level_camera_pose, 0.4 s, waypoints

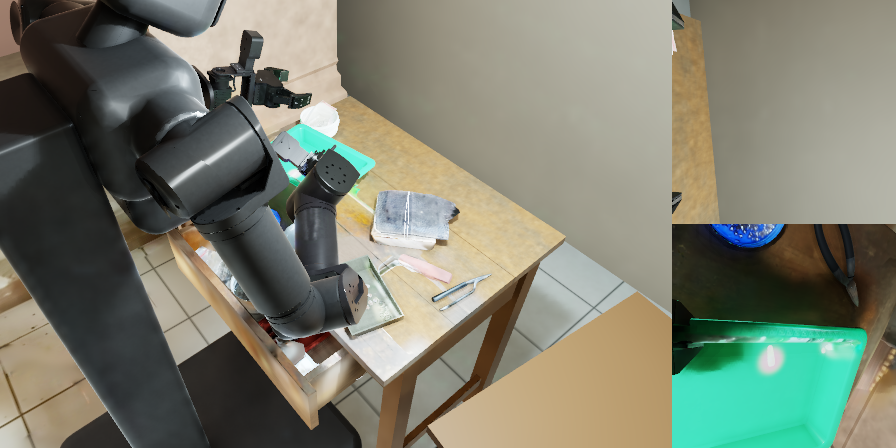R -61 865 953, -21 77 60, 61 -37 70, 4. L -77 692 1127, 84 25 49, 50 0 -87, 107. Camera 920, 0 72 70, 100 0 0
R485716488479577560561463570004 L481673532584525549550500413107

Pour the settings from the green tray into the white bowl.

R484721489478577560561463570000
